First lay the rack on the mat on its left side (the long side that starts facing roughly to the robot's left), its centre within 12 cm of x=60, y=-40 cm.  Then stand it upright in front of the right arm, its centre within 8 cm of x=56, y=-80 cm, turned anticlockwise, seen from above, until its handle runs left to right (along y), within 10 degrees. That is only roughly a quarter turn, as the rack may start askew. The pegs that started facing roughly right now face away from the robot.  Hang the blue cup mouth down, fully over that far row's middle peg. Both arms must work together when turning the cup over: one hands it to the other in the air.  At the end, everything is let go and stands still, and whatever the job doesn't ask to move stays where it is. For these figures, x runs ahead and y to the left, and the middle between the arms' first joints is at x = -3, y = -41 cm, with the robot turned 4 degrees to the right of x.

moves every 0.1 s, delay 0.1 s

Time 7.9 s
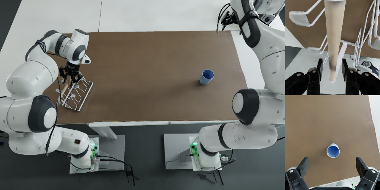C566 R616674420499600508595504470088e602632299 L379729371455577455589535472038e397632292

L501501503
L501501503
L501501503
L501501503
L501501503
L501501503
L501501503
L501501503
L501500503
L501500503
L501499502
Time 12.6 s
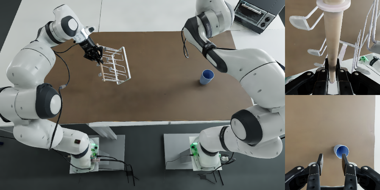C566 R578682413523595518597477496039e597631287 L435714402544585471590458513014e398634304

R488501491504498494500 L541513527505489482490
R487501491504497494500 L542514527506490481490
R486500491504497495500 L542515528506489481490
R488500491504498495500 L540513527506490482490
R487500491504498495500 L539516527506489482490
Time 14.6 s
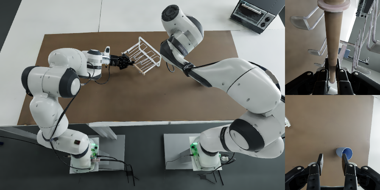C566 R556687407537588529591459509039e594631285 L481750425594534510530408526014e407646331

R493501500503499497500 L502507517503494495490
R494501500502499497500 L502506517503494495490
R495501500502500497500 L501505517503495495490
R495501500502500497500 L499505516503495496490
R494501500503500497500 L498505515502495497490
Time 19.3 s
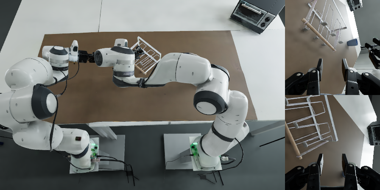C566 R492709412553564556563426525039e563649323 L435720413588544519548418470039e394633297

R467519510499496494500 L463476464513508509500
R474524512499496493500 L463475464513508509500
R479528512499495491500 L463475464513508509500
R484529512499495491500 L464476465512508509500
R487532512499494490500 L463476465513507509500
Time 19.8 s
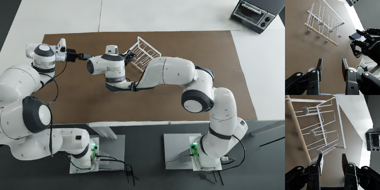C566 R482719414554559561556421527039e554658328 L423709406584549521553430452039e393632283

R489534512499494490500 L463476465513507509500
R490534512499493490500 L464478465513507509500
R490536513500493490500 L464478465513507509500
R489536513500492490500 L464478465513507509500
R490536513500493491500 L464478466512507509500
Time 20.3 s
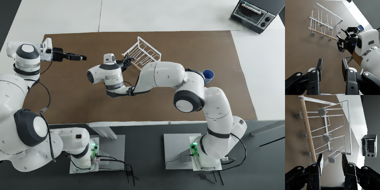C566 R479733417555551566545415528039e548665330 L410698399581553525555447436039e393633272

R490533512499493491500 L467480468511507509500
R492528512499494492500 L470482472509506508500
R493522511499495493500 L475486476507505507500
R493517510499496494500 L479490479506505506500
R494513509499496495500 L482494481504504505500
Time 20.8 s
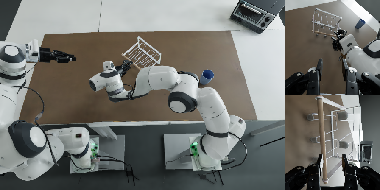C566 R476744419555545570536411529039e544671331 L400690393578555529555461426039e393635263

R495510509499497496500 L484497482503504505500
R495508508498497496500 L486498483501503504500
R496507508498498496500 L487499484501503504500
R496507508498498496500 L487499484501503504500
R496507508499498496500 L487499483501503504500
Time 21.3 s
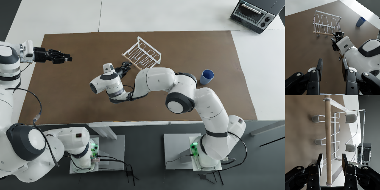C566 R475748419554544572533410529039e542674331 L397687391577556530554466423039e393635261

R496508508499497496500 L487499483501503504500
R497506507498498497500 L489500484500502504500
R497503507498498497500 L491502485499502503500
R498501507498499498500 L493504486498501503500
R498499507498499498500 L494505487498501502500
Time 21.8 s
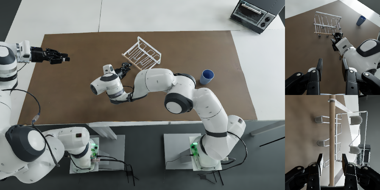C566 R475750420554543573532410529039e541675332 L395686390577556531554469422039e393636260

R498499506 L494505487498501502500
R498500506498499498500 L494505487498501502500
R499501505 L496504488
R499502503 L498502492
L501502495
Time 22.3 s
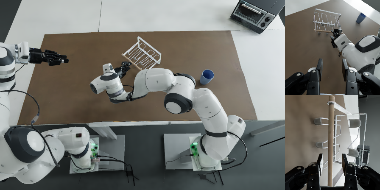C566 R474749421554542573530410530039e541676332 L393686388576558529554469422039e393636259

L503502497
L503502499
R501499498 L502501500
R501499498
R502499499 L501500502
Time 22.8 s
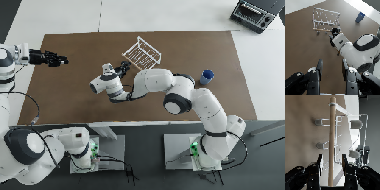C566 R474750422554542573530410531039e541677332 L394687386576558529554469422039e393636258

R502499499 L501499502
R502500498 L501499502
R502500498 L500499502
R502500499 L499499502
R502499499 L499500502
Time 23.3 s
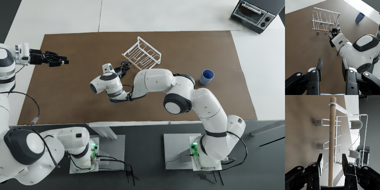C566 R474750421554543573530410531039e541677332 L394687386576558529554468422039e393636258

R502499499 L499500502
R501499499 L499500502
R501499499
R501498499
R501498499
R501498500
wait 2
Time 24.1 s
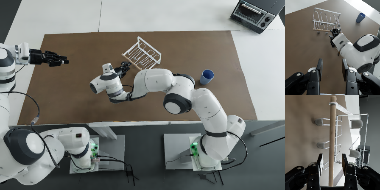C566 R474750421554543573530410531039e541677332 L394687387576558529554469422039e393636258

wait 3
R505503504
R509506508501500499500
R513510514502500499500
R514513516
R512514517503499501500
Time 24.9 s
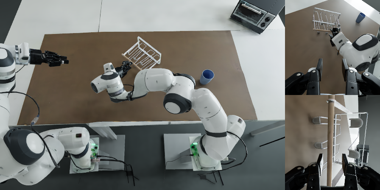C566 R477751424556541572529409530039e541677332 L394687387576558529554469422039e393636258

R509513516503498502500
R506511514503498502500
R504508512503498502500
R502506511504498502500
R502506511504498502500
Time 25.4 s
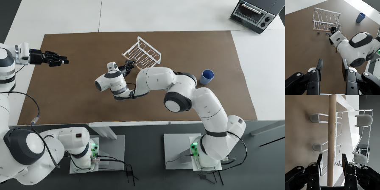C566 R481754428556541572529409530039e542677334 L394687387576558529554469422039e393636258

R502506512504497502500
R501506512504497502500
R500505510504497502500
R498503508503498502500
R497502506503498501500
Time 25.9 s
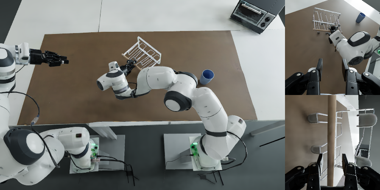C566 R483755430556541572529409529039e543677335 L394687387576558529554469422039e393636258

R496502505503498501500
R496502505503498501500
R496502505503498501500
R496503504503498502500
R497504503
R498504502
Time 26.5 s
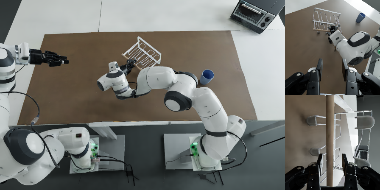C566 R482755431554539574530408526039e543677335 L394687387576558529554469422039e393636258

R499503501
hold
hold
hold
hold
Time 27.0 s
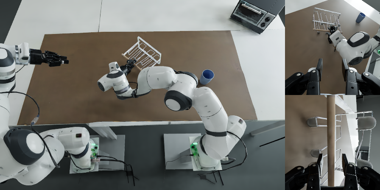C566 R482756431554539575530408526039e543677335 L394687387576558529554469422039e393636258

hold
hold
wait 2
R500499500500500499461 L500500500500500500540
R500499500500500499461 L500500500500500500540
R500499500500500500463 L500500500500500500540
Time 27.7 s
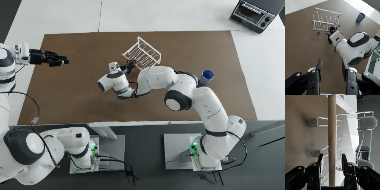C566 R482756431554539575530408527021e543677335 L394687387576558529554469422051e393636258

R500499500499500500479 L500500500500500500536
R500499500499500500486 L500500500500500500525
R500499500500500500486 L500500500500500500513
R500499500500500500486
hold
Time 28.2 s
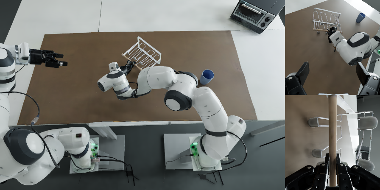C566 R482756431553539575530408527014e544676335 L394687387576558529554469422087e393636258

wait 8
R500498500
R500498500
R500489500497499500490 L508501500
R501480500496499501490 L516503500501501501500
R506471500492497502490 L530506500
R512463500490496503490 L542509500
R517460499489495503490 L549510498502500500500
R525461497489495503490 L553509496503499499500
R531465494488494502490 L553508494504499499500
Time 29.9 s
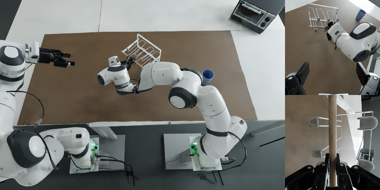C566 R482746433549549572534413537014e550669336 L406690389575561527553471420087e394637257

R534469492488494502490 L553508493504498498500
R530477491490495501490 L541506492503498498500
R531477491491495501490 L540506493502498498500
R531477491490494502490 L541506494502498498500
R532475491489494502490 L547507495503499498500
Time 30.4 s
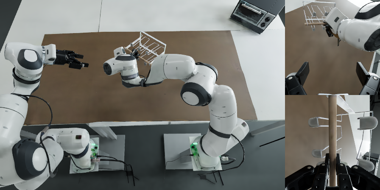C566 R490738434543560568535420549014e561657334 L422693389574561528552474419087e395639253

R529478492491495502490 L539507495502499498500
R531476492491495502490 L540508494502499498500
R531477491490494502490 L540508494502498498500
R533476491489494502490 L546508495503498499500
R529479492491495502490 L537507494502498499500
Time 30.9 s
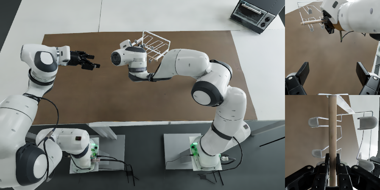C566 R499731435536570562535429561014e570649330 L438696390574561529552476418087e395639252

R531480492491495502490 L538507493502499499500
R532482492490495503490 L539507494502499498500
R534482492489494503490 L544509495502499498500
R529484493492495502490 L536509495
R531483493492495503490 L536510496501499499500
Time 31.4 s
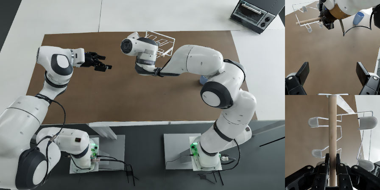C566 R508725436530579554533438571014e578644326 L453698389574560530551479417087e395639252

R531484491491495503490 L538511499501499499500
R533483491489495504490 L544513500501499499500
R529484493492496503490 L537513501
R530483493492496503490 L538516503500499500500
R530484493492495503490 L540516505
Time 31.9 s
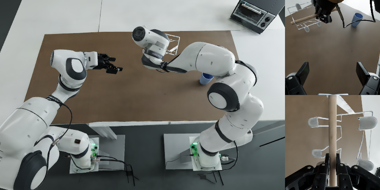C566 R517721437524586546532448580014e583640322 L467700388573560532551482416087e395638253

R532484492490494504490 L546515506500499500500
R528485494493496503490 L540513506
R529484494492496504490 L542512507500500499500
R529485494492496504490 L544512508
R531485494490495504490 L549513508500501499500
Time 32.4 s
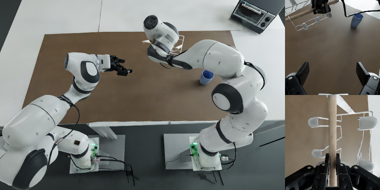C566 R526717437518592536529460587014e587638319 L480703387572560534552485416087e396636258

R528486494492496503490 L541513508
R529487494492496503490 L543514508501501500500
R529488494491496504490 L544514509
R531488495489496504490 L549515508
R526488496491497503490 L542514507501501499500
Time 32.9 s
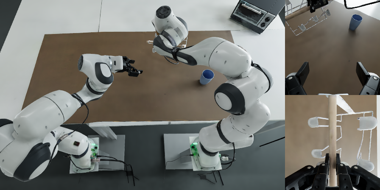C566 R536715437512596526525472593014e589637318 L495706388572561534552487415087e400634267

R526488497491497504490 L543514508
R525489497491496505490 L544515509501501500500
R527490497489495505490 L549516509501501500500
R523491498491496504490 L542514508
R523491499491496505490 L544516508500501499500
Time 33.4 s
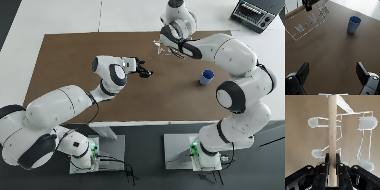C566 R545714437509598516521482596014e592637318 L508708388571561535551489415087e404633276

R521493500490496506490 L545516509501501499500
R523494501488495506490 L550517509
R519495503490497505490 L542515508
R518496505490496506490 L544517508500501500500
R518497505490496507490 L545517509
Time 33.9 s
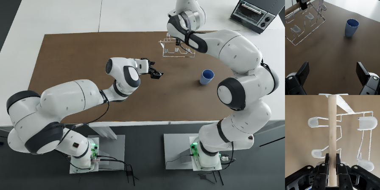C566 R555712437505600504517495598014e594638321 L524712389572560535550491414087e410633289

R520497503488495507490 L550518508501501501500
R517496503490496506490 L542516508
R516499504490496507490 L544519509500501500500
R514502504489496507490 L545520509
R516504503488496508490 L549521509500500501500
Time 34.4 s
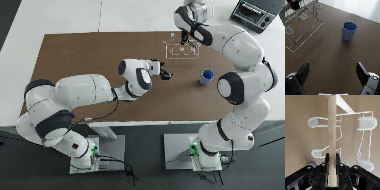C566 R562713437502600494512506599014e596641327 L537714389572560536549494413087e416635299

R512503503490497507490 L541520508
R512505504490496507490 L542523508
R512506503490496507490 L542526509500500500500
R513507502488495508490 L546526510
R510505503490496507490 L538524510
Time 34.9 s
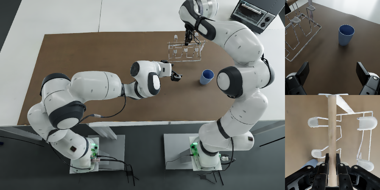C566 R569716438498598480506520598014e599646335 L554719389572560536548495412087e426641308

R511506504490496507490 L540526510500500501500
R511507504489496507490 L541527510
R513508502488496508490 L546528510
R510506503490497507490 L538526509500500501500
R510507504491497507490 L541528509
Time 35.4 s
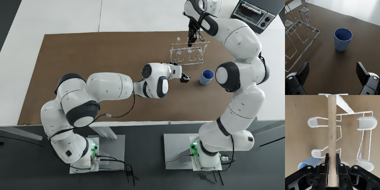C566 R576720438495594468500533595014e601652343 L568724389572560536548496412087e437648311

R510507503490497507490 L542529510501500502500
R511508502489496507490 L546531511
R508506502491497506490 L539528509
R505509503494497505490 L538529508
R502510503496498504490 L535528509500501502500
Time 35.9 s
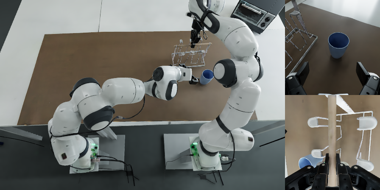C566 R580724439492590458495542591014e603660351 L581729390571559537548498412087e449656310

R501509501496498503490 L532527510
R501506499496498503490 L528525511
R501505498497498502490 L524524510500500502500
R501503499497499502490 L519522510
R500503498 L516521509
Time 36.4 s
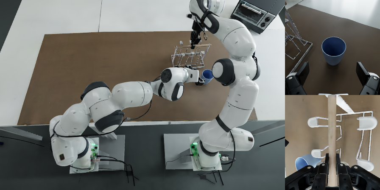C566 R581728440491589455493544589014e604664354 L590733390572559538547499412087e456663310

R500502498 L513521508
R499503498 L511521508500500503500
R499503498 L510521508500500503500
R499503498 L510521508500500503500
R499503498 L509521508499500503500
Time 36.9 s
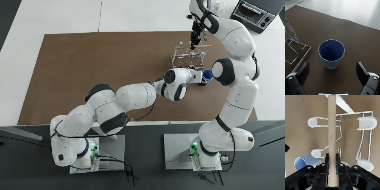C566 R581729440490588454493545589014e604665354 L595734391572558538547500412087e459667309

R499502498 L506520508499500503500
R499501499 L503519508499500503500
L501518508499500503500
L500518507499500503500
R498500499 L500518507499500503500
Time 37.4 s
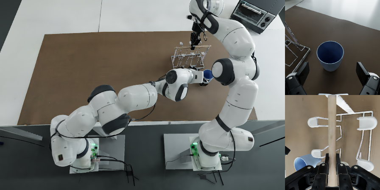C566 R582730440490588454493545589014e604665355 L596735391572559538547500412087e461669309

R497500499 L500515507
R496500498 L501511505
R497499499 L501505503
R498499499
L500498500
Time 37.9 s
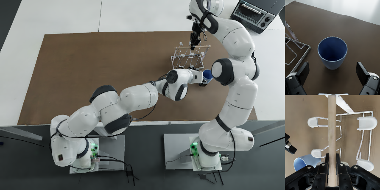C566 R581730439490588454492546589014e604665355 L596739393570560538547500412087e462671310

L499497500
L498498500
L498499500
L497500500
L498500500
L498500499
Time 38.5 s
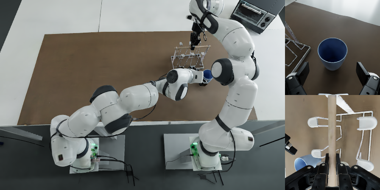C566 R581730439490588453492546588014e604665355 L596739393570560538547500412087e462672310

L498500498
L498500498
L499499498
L499500498
L498500498
L498499498
L498499499
L498499499
L498499499
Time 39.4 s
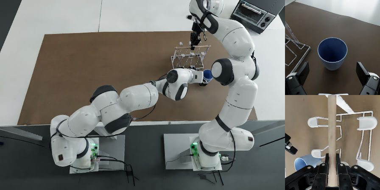C566 R581730439490588453492546588014e604665355 L597739393570560538547500412087e462672310

R500501500500500500525 L501502501
R500501500500500500525 L504505502
R500496502502500500525 L510512506
R501492503504500499514 L517518509
R501479504509499498500 L524523513
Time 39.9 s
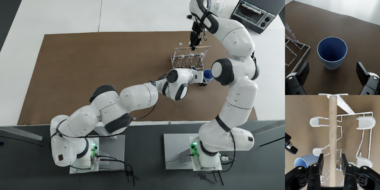C566 R581729440489588454492545589038e604664354 L596740393570561537547500412087e462672311

R502467504513499497500 L530526516
R502468501513498496500 L529522516
R503468493512498496500 L528520516
R503474488511498495500 L526516514502500498500
R505481486510499496500 L524513512
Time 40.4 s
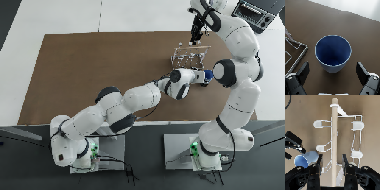C566 R580717442491593466492534594039e603658349 L601747395569562536547499412087e466680313

R506486485509499496500 L522511510
R506490485507499497500 L520510509503500498500
R505495487505499497500 L518509507503500498500
R504497489505499498500 L516508505
R503498491505499498500 L515508505
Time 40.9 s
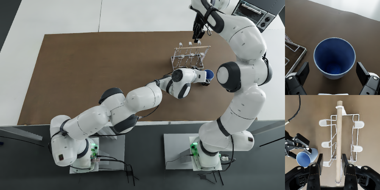C566 R581709440494597475492525597039e602649340 L605749398570562536547499412087e468687314

R503498491505500499500 L515508504
R503497490505500499500 L515508505
R503496490505500499500 L515508505
R503498490504499498500 L514507504
R503501491503499499500 L512506503
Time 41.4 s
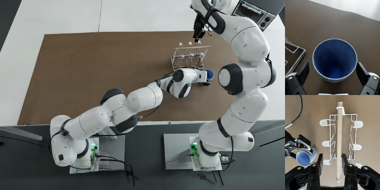C566 R581707439495598479492520598039e602646336 L606751399570562536547499412087e469690315

R502504493 L511505502
R503505494 L510505501
R503506495 L510503501
R503505495 L510499500
R502505494 L509495499
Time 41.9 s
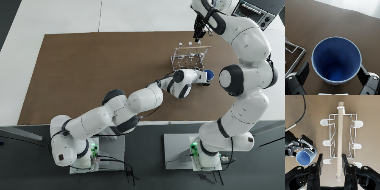C566 R581706439495598481492519598039e602645334 L607754400570562537547500412087e470693316

R501505493 L507492498
R500504494 L503493498
R499504496 L500495499
R499502499 L498498500
L497500500
